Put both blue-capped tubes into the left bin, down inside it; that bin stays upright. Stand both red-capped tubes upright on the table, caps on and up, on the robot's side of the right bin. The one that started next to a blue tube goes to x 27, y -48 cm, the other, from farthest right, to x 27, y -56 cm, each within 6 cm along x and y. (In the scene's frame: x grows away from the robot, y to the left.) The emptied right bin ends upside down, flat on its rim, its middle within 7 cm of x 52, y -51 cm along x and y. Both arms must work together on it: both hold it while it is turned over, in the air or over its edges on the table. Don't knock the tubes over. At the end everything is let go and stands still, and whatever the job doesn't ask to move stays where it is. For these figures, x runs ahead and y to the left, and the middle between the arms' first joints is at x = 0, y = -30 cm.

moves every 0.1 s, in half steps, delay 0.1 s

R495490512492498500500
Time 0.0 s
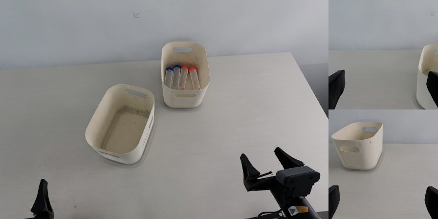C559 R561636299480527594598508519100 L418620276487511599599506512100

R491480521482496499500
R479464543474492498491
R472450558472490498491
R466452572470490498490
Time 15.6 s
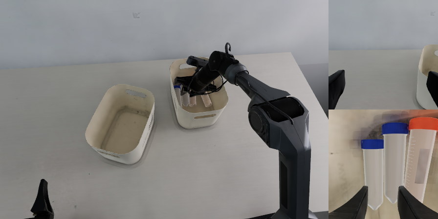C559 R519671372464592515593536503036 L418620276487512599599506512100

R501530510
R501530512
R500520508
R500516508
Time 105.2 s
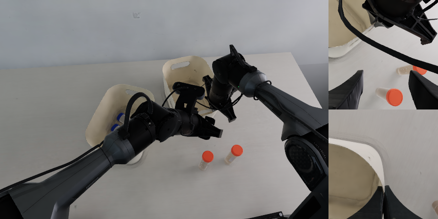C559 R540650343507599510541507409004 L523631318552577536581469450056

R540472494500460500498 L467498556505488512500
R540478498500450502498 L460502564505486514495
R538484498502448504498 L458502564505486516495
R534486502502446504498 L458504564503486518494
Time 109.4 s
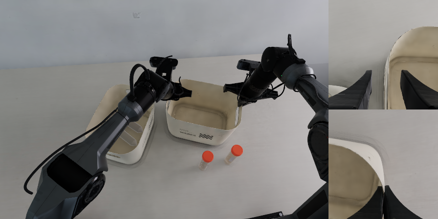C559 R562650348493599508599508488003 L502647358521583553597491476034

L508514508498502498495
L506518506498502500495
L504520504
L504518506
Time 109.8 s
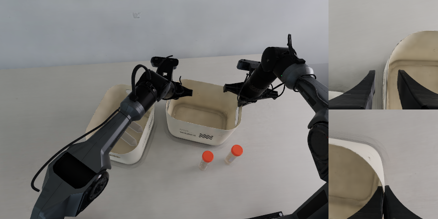C559 R562650348493599508599508488003 L504650360521582553597491476027

L504514504
L502508502498502500495
L500504500498502500495
L500502498498502500495
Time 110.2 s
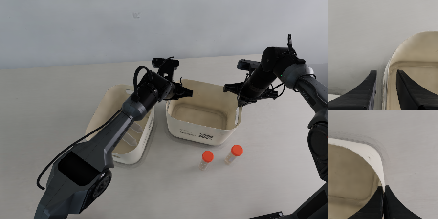C559 R562650348493599508599508488003 L504651361521582553597491476023

L500502498498502500495
L500504496498502500495
L500504496498502500495
L500504498498502502495
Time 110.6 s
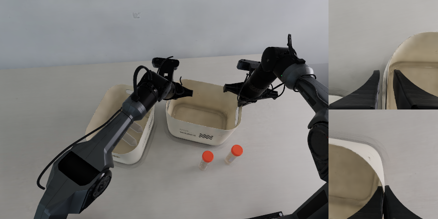C559 R562650348493599508599508488003 L504651361522582553596490475017

L498502498498500502495
L498502498498500502495
L498502498500500500495
L500500500500500500495
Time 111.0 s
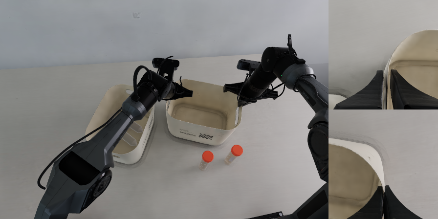C559 R562650348493599508599508488003 L504652361522583552596491475008

L500500500500500500495
L502496500
L502496500
L502496500
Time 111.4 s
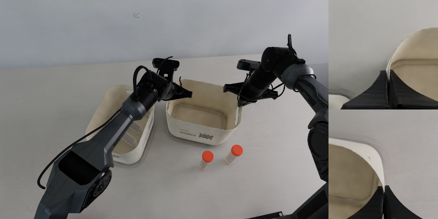C559 R562650348493599508599508488003 L504652361521583551596492473003

L502496500
L502496500500498498509
R500486502502498500498 L502482500500496496500
R500470504504498498498 L502470498
R503452510514494497498 L502452496506494496500
R507436516524492493498 L504438494510492497500
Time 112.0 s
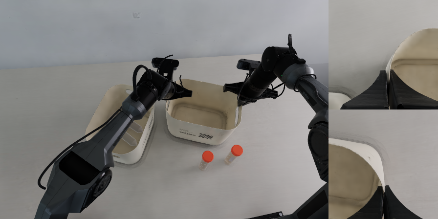C559 R562649349492599510599509489003 L503650361521583551597491476004

R511436521533488492498 L509440489514488497500
R513444523539484490498 L509450483514486497500
R515456525541484490498 L509464479516486499500
R517462525543484493498 L513472479516488499500
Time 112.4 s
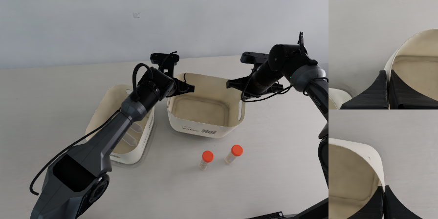C559 R563641350494597525600507497003 L504643359517580558598491483004

R519462525543484493498 L517474479516488499500
R519462523543482493498 L521472479518488499500
R521464521542482495498 L523472477518488499500
R519466521544482497498 L523474477518488499500
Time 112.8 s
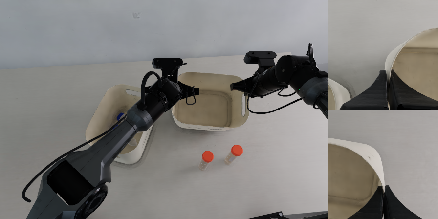C559 R566638353493590544600504507003 L506641355511575565599493491004

R521470519544482499498 L526476475518490499500
R521470519544482499498 L528478476518490501500
R523472519544482499498 L532482476518490501500
R525472518544482499498 L534484474518488501500
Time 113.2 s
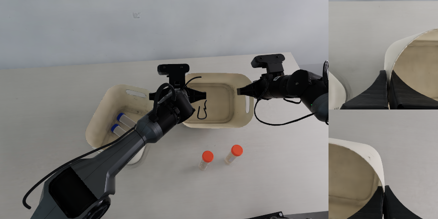C559 R569637354487579560598503517003 L509639352506570571600494498004

R527482518544482499498 L536498474516488503500
R525492516540482498498 L538510476514490503500
R519494513532486498498 L531512482512494503500
R511498511522492499498 L523514489508496500500
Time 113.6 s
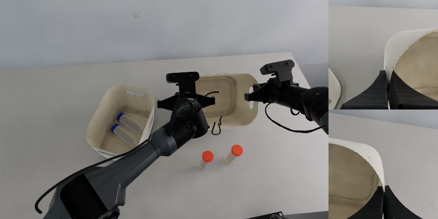C559 R573637356481564574597498526003 L514640348500565576600495505004

R503504510514496501498 L514514495506498500500
R502510508508496502498 L510514495
R502510506506496502498 L508514494
R504510506504498502498 L510512495
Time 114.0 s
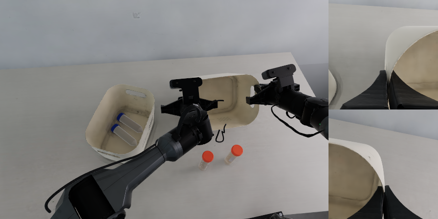C559 R574639357480560577596496528003 L515643347498564577600495507004

R504510506506498502498 L510512495506504502500
R504510506506498502498 L510512497506504502500
R504504506504498502498 L510506497504504502500
R504504504 L510504495
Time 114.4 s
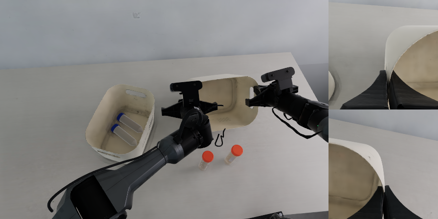C559 R574641357480558579596495528003 L515645348497562578600494508004

R504502502 L510504495
R504502502 L508504494
R502502502 L508504494
R502504502 L508504494
R502502502 L508504494
L508504496
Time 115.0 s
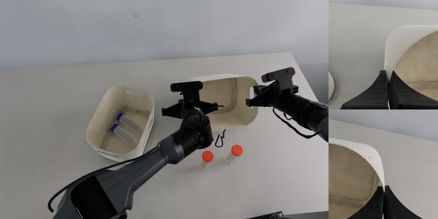C559 R574641357479558579596496528003 L516644347498562579600495507004

L506504496
L506504496
L504504498
L504504498
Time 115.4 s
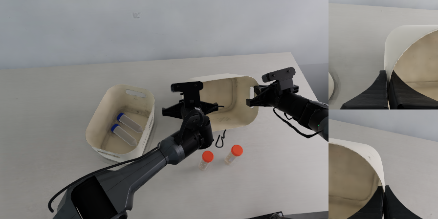C559 R575641358479558579596496529003 L516644347498562579600495507004

L504504498
L504504498
L504504498
L502504498
L502504498
L502504498
L502502496
L502502498
L502502498
L502502498
L502502498
R501504490500500500509 L503506488
R503506480 L505508478
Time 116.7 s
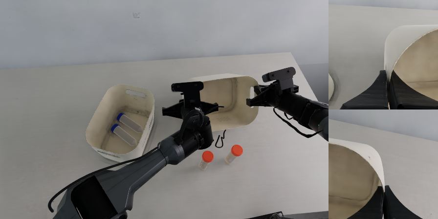C559 R575641358479558579596496529004 L516644347498561579600495506004

R504512464498500496500 L506514464496502502500
R505518450496500494500 L507518456492500502500
R505522444493500490500 L505522452488500503500
R505524444493500488500 L505524452486500503500
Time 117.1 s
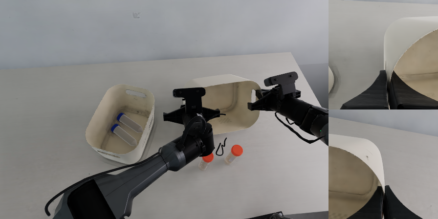C559 R576642352481560578597497526004 L517647341499563577600496505004

R503526446491500487500 L503528450484500503500
R503528446491498487500 L501530452484500503500
R501530448489498487500 L501534454482500505500
R501534448489496487500 L499536456482500505500
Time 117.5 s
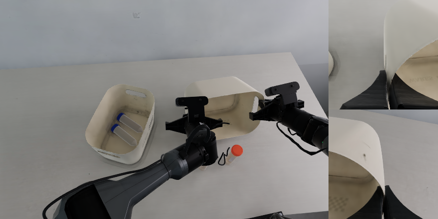C559 R578646345486564575597494523004 L519650334499569572600498504004

R499536452489498489500 L496536460480500505500
R497532458489496489500 L494534466482498503500
R496528464491496489500 L494528474484498503500
R496518474494494492500 L493518486490496503500
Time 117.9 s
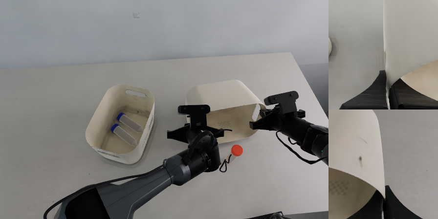C559 R579651338490569571598493520004 L520656327499575566600500502005

R493514478494492492500 L491516491492496502500
R493514480495492490500 L492514494492496502500
R495516480495492490500 L492516492490496501500
R495518478495492490500 L492518492490496501500
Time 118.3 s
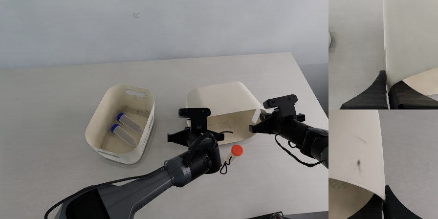C559 R579653336492571570598492520004 L520657325498578563600501502004

R495518478495492490500 L492520492490496501500
R495516480495492490500 L492518494492496502500
R495512484496492492500 L492514498494496502500
R493508488498490492500 L492510502496496502500
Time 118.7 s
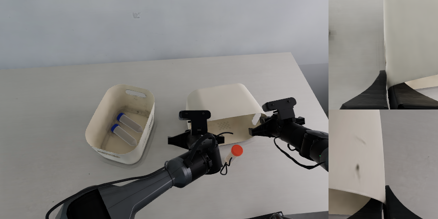C559 R579654335493573568598492519004 L520659323498580560600501501004

R493506490498490492500 L490508503496494502500
R493504490498490492500 L490506505
R492504492500490492500 L490504507
R492504492500490494500 L490502507
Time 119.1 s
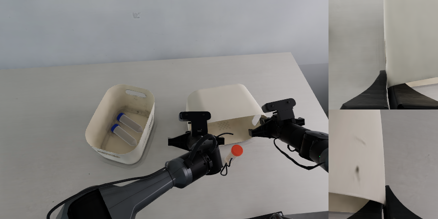C559 R580655334493574567598491520004 L520660323498581559600501502004

R492502494500490494500 L491500509
R494500496500494496500 L491498509
R494500498 L493496510
R494500498 L494496508
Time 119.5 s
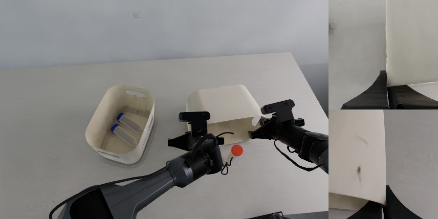C559 R579655333493574567597489521004 L519661323497581558600501504003

R496500500 L496498506
L496496506
L498496504
L498498504
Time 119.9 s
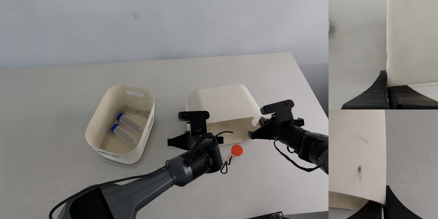C559 R579655333493574567597489522004 L519661323496581558600501504003

hold
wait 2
R498500500500498500514 L500498500502502500514
R500500500500500500511 L500500500502502500512
R502498502500502502518 L498500498502500500518
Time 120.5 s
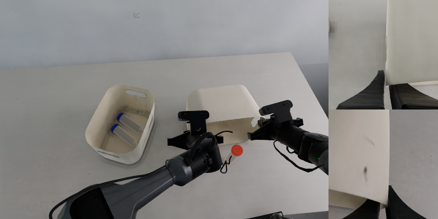C559 R578656333492574567596487526015 L520660324498581558600500504015

R508496504502506504512 L494502496500500502512
R508486492502506504507 L497490484500500502507
R507476480502506502500 L502478472
R508460460502506502500 L507460452
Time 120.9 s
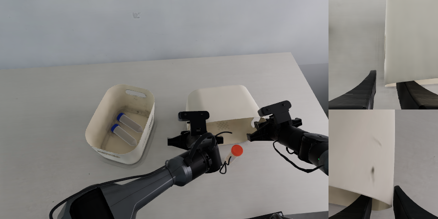C559 R577655332491574567596488526026 L520661323497581558600501503026

R509450444 L512440435
R515454445496510508500 L504428438496508502500
R521462451489516515500 L493424449492518504500
R530478472483526523500 L482430473488530507500
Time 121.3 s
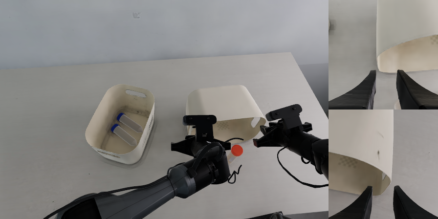C559 R578648323490575565597492525026 L522651315501581558600500498026

R537482492482532529500 L475438488485540511500
R538488506482536531495 L470452502485546513494
R537494512480536533495 L467460512485548511494
R533498514478536533495 L469470516487550511494
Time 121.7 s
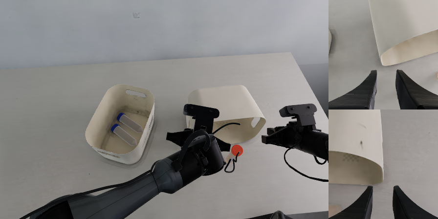C559 R582647322487581558599510509022 L518643315508586550597506475021

R533500516478536533500 L477476519490552507500
R529504518478538533500 L482482525494552506500
R527504520480538533500 L488486527496554504500
R525506524480538531495 L490492531498554502494
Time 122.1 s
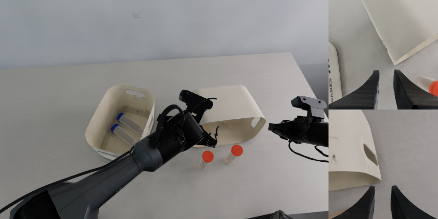C559 R586648324482585549595527488020 L513642320516590541586508449019

R522506527480536531495 L492496536498554500494
R518506531478536531495 L494510540500554500494
R516508533478538531500 L495520542500554500500
R514510537478538531500 L495532542502554500500
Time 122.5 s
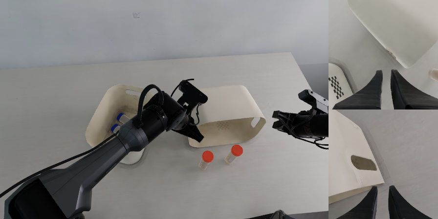C559 R587650327475588541585540467014 L511644327526591534567508426010

R510510539478538531500 L495536542504554498500
R505510542478536531500 L498540540506554496500
R501512544478536529500 L500540538506554496500
R497512546478536529495 L504542534508552494500
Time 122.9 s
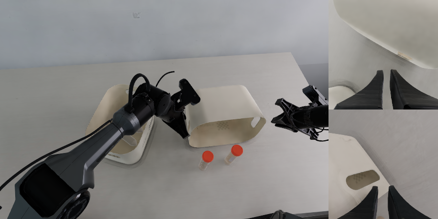C559 R588653333467588535569547445014 L508652334534590525542509410010

R495512548478536529495 L506542530510552493500
R493512550478538531500 L521534523508546492490
R493510552478538531500 L537524520508538492490
R489508551478538531500 L533508510504522494500
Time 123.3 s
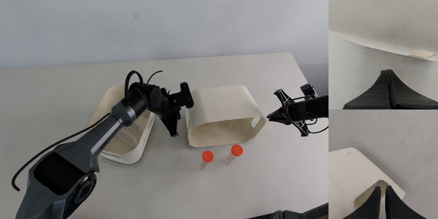C559 R587656339460587529551547428008 L510660340543588520518513403000

R489506553478538531500 L520500497500512496500
R492500540485528521500 L511494491498506496500
R492500536487526521500 L509492489
R492498536489526519500 L507494488
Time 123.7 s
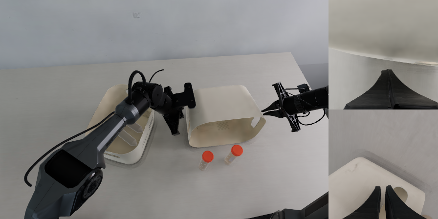C559 R585658345453585525533543416008 L512661341545588519514514402000

R494498536489526519500 L507494490
R490496529491520515492 L504494492
R487494523493516512492 L502494494
R485494519495512510500 L502496494
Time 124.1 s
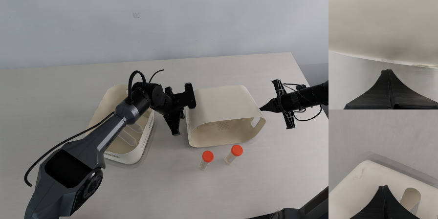C559 R583659348449583524521539410000 L512661340546587518514513402000

R485494519497512510500 L500496496
R485494519497512510500 L500496498
R487492517500510508500
R493492516500508506500
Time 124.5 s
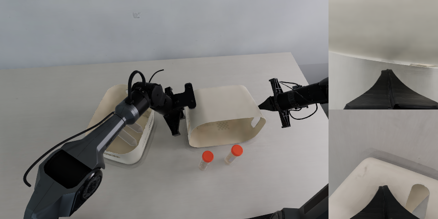C559 R580659349447581523517537409000 L512660340546587518513513402000

R499492514502508502500
R501494512502506502500
R503494512502506502500
R503494512504506502500
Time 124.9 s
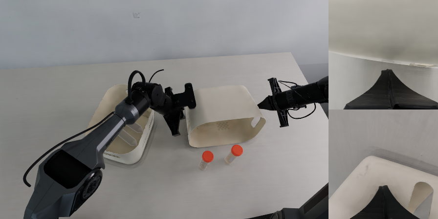C559 R580659350446581523515537408000 L512660340546587518513513402000

R503494510
R504496508
R506498504
R506500504
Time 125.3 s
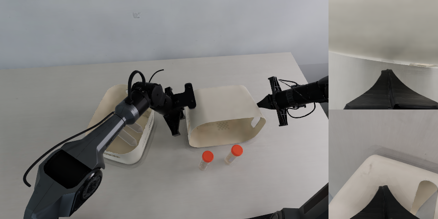C559 R579658351445580525514538408000 L512660340546587518513513402000

R506500502
R504500502
hold
hold
